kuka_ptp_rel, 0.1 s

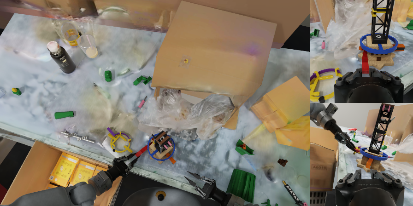R joints -117 54 25 105 -1 37 -25, 212 -109 58, 59 78 -19, 80 -55 23, 23. L joints 29 -16 78 -116 -44 -17 -17, 310 110 40, 56 -67 -49, -77 -64 0, 18. Camera 151 36 1158, 34 -1 -94, -4 -100 0

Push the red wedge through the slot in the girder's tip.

R: GRIP(23.6)
L: PTP_REL {A1 0.11, A2 -0.13, A3 0.03, A4 0.21, A5 0.14, A6 -0.73, A7 -0.07}
L: GRIP(0.0)
